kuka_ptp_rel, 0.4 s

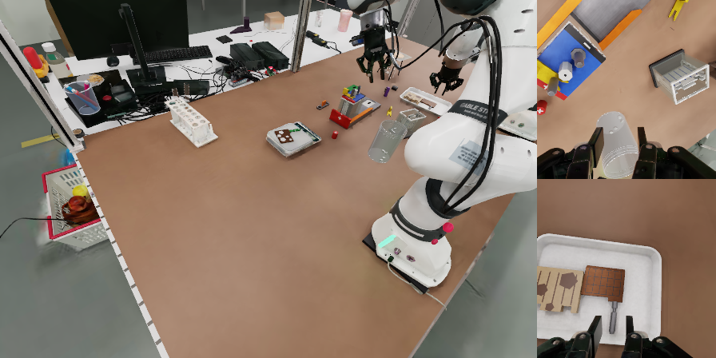R joints 59 2 -12 -144 -19 125 138, 294 -298 108, 0 -45 -90, -97 -21 11, 29. L joints -52 31 21 -84 -26 87 13, 432 132 229, -49 -2 -87, -53 -79 31, 40. Camera 4 1103 672, 47 -47 -75, -64 -76 8

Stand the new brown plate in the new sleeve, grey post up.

R: PTP_REL {A1 0.45, A2 3.16, A3 0.01, A4 -0.05, A5 -2.18, A6 1.99, A7 5.41}
R: GRIP(29.7)
L: PTP_REL {A1 0.00, A2 -0.06, A3 0.04, A4 -0.06, A5 0.02, A6 -0.01, A7 0.03}
L: GRIP(39.8)
